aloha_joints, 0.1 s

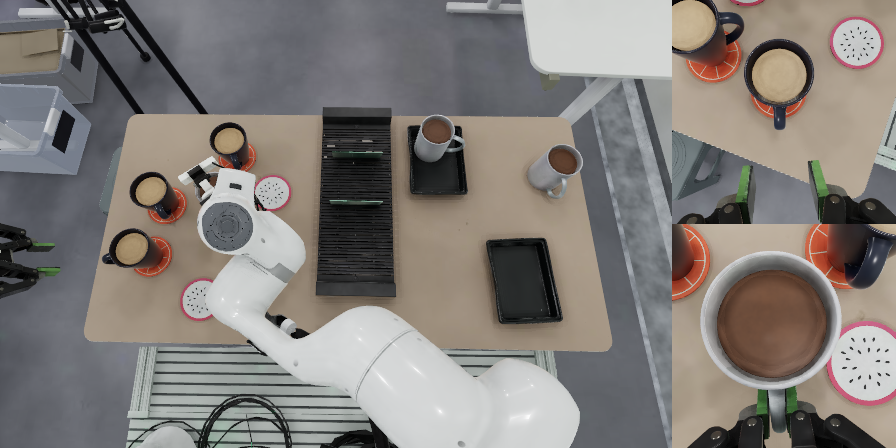R joints 60 47 -11 -70 2 143 15, 553 257 79, 36 29 -89, 63 -78 0, 11. L joints -5 -21 35 -137 -15 118 101, 419 567 182, 18 -40 -90, -91 -42 0, 43. Camera 294 2 855, 29 2 -96, 1 -100 -2
[-0.083, -0.364, 0.604, -2.384, -0.257, 2.055, 1.761, 0.52, 1.039, 0.820, -0.195, -1.224, 0.033, 2.503, 0.260, 0.13]

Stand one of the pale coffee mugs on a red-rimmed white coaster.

[-0.083, -0.364, 0.604, -2.384, -0.257, 2.055, 1.761, 0.52, 1.045, 0.852, -0.203, -1.220, 0.027, 2.540, 0.282, 0.01]
